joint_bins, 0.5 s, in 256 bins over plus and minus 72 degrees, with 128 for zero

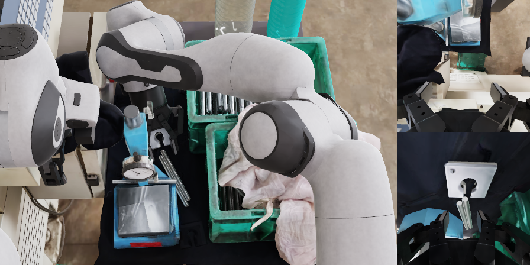R joints 4 66 43 -69 -25 81 -19, 472 82 35, -64 -22 -74, 34 -94 -1, 43. L joints 1 -40 0 -154 0 114 46, 331 236 298, -1 0 -100, -100 0 1, 85. Camera -117 4 1222, 47 0 -88, -1 -100 0

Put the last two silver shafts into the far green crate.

128 128 128 126 127 129 125 119 128 128 128 128 128 128 128 255
